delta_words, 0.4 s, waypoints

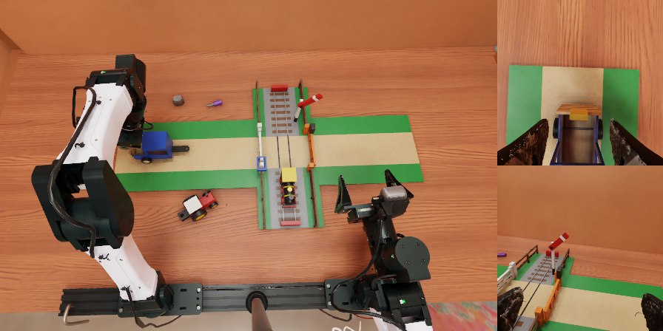R 256 612 190, -12 5 99, 99 -5 12, 96. L -319 684 325, -43 91 0, -6 -2 100, 54. Camera 795, 0 94 34, 100 0 0

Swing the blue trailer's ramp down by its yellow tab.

R tipaway 0 L left 5 down 25 tipnear 1 cw 1 tipleft 1 open 1
